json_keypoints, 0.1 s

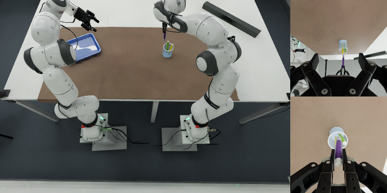R 592 -144 275, 7 -5 -100, 99 -10 7, 17. L 599 345 300, -6 -71 -70, 100 -9 1, 87. Camera -318 -5 1105, 41 0 -91, 0 -100 0
{"right": {"points": [584.0, -137.5, 394.8, 574.1, -142.2, 273.9, 610.4, -145.9, 276.6]}, "left": {"points": [605.7, 430.9, 383.8, 652.0, 340.4, 300.5, 545.4, 350.2, 299.3]}}

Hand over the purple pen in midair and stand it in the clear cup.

{"right": {"points": [569.4, -165.6, 389.6, 567.2, -173.1, 269.4, 587.1, -174.6, 270.8]}, "left": {"points": [606.7, 434.5, 385.5, 653.1, 346.0, 300.1, 546.3, 354.6, 300.3]}}
